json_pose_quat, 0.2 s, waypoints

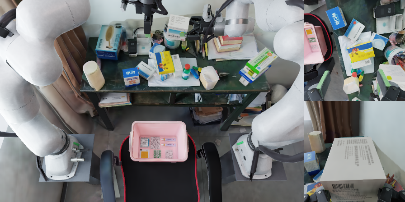R 579 -130 240, 20 95 -25, 98 -20 3, 76. L 461 41 354, -1 1 -100, 99 -11 -1, 90. Camera -264 27 1083, 44 0 -90, 0 -100 -1
{"right": {"position": [0.579, -0.130, 0.240], "rotation": [0.376, -0.607, -0.509, -0.481], "gripper": 0.076}, "left": {"position": [0.461, 0.041, 0.354], "rotation": [0.006, -0.744, -0.668, -0.002], "gripper": 0.090}}

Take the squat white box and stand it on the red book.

{"right": {"position": [0.638, -0.264, 0.238], "rotation": [0.379, -0.606, -0.510, -0.479], "gripper": 0.035}, "left": {"position": [0.461, 0.041, 0.355], "gripper": 0.091}}
